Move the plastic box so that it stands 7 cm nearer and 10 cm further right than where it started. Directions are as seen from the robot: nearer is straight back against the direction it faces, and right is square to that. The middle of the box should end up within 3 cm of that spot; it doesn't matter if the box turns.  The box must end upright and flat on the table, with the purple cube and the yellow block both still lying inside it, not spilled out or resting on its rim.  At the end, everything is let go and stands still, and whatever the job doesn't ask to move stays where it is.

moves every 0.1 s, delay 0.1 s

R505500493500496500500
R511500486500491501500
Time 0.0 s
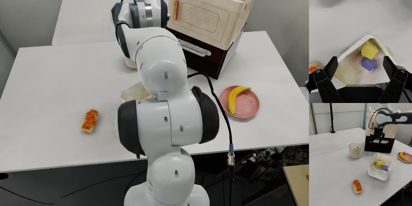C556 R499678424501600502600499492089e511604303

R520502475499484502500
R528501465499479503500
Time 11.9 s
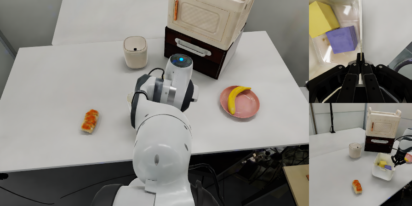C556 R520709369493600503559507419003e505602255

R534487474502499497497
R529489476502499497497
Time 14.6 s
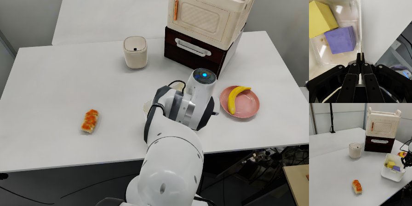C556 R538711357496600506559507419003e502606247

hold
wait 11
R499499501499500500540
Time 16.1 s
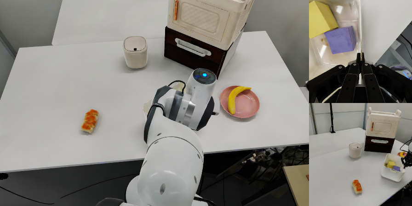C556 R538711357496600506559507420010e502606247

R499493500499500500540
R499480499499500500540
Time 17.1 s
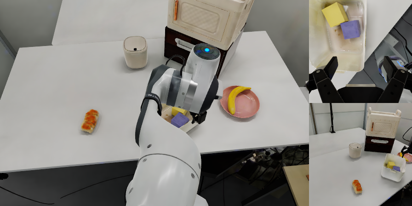C556 R532686357495600505561507421089e500610239

R455489498
R459491498500503500500
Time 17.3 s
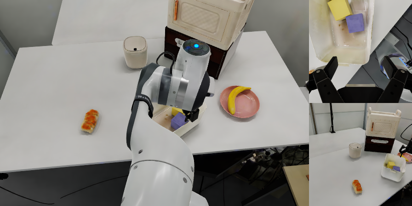C556 R526684357495600505561507421089e499611237

R464492498500503500500
R468493498500503500500
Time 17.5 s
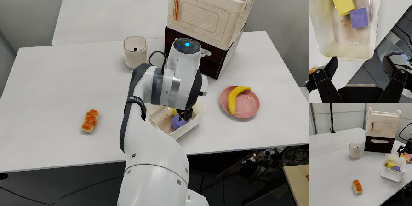C556 R520682357495600505562507422089e499612236

R475494498500503500500
R479495498500504500500
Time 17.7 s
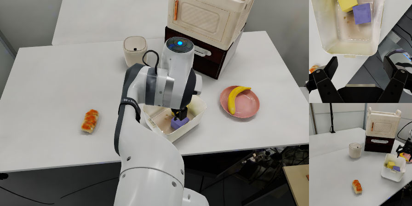C556 R516681357496600505562507422089e499612235

R482496498499504500500
R483496498499504501500
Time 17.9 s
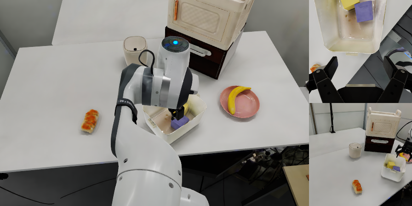C556 R514681357496600506562507422089e499612234

R483497498499503501500
R484497498500503501500
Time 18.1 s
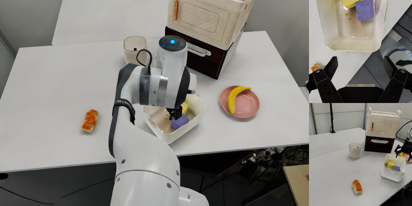C556 R512680357496600505561507421089e499612234

R484497498500503500500
R485497498500503500500
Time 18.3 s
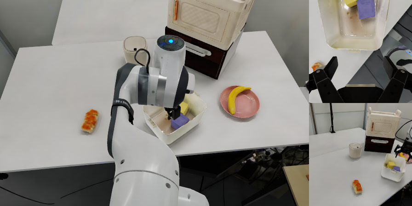C556 R511680357495600505561507421089e499613234

R488498498499503500500
R491499498499503500500
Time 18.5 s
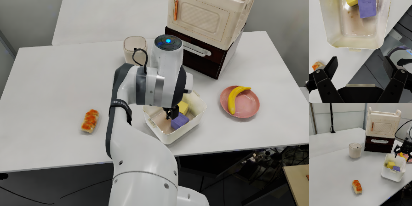C556 R509680357496600506562507421089e499613234

R493499498499503500500
R494499498499503501500
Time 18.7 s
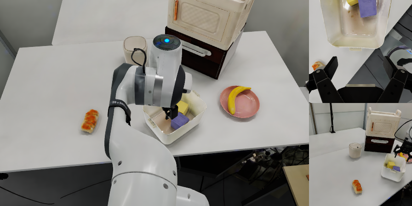C556 R509679357496600505562507422089e499613234

R494499498499503501500
R494500499500503501500
R495500499
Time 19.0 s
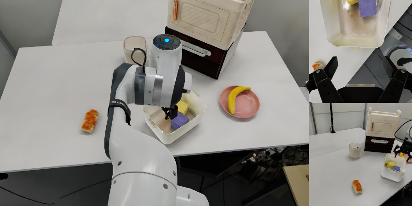C556 R509679357495600505561507421089e499613234

R496500499
R498500499
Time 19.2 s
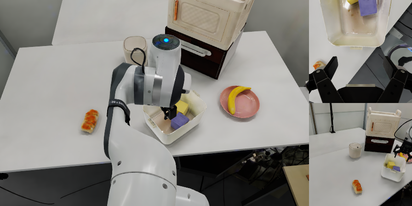C556 R508679357495600505560507420089e499613234

hold
hold
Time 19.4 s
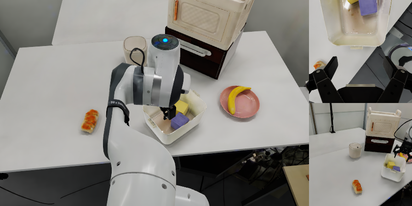C556 R507679357495600505560507420089e499613234

hold
hold
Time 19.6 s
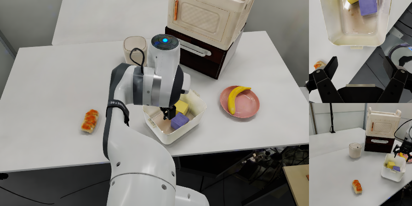C556 R507679357495600505559507420089e499613233

hold
hold
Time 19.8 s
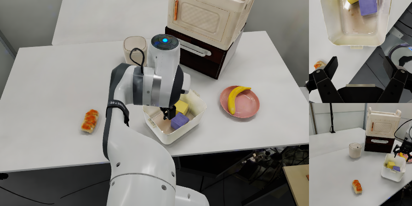C556 R507679357495600505559507420089e499613233

hold
hold
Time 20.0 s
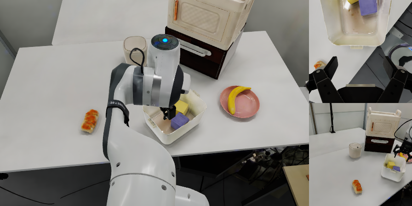C556 R507679357495600505559507420089e499613233

hold
hold
